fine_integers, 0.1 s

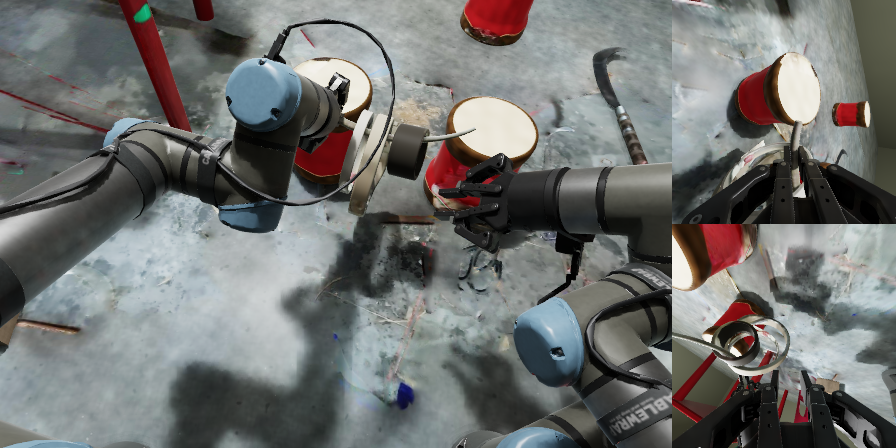R 350 -204 324, 42 58 -69, -91 26 -33, 31. L 548 -47 302, 64 -30 -71, 55 -47 69, 13. Camera -2 -4 847, 52 -6 -85, -3 -100 5
35003,-20428,32427,-15332,17770,2302,3060,54821,-4660,30179,21888,11086,6185,1261

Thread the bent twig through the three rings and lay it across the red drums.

35055,-20480,32419,-15351,17766,2285,3035,58918,-7815,28638,22005,10999,6374,0
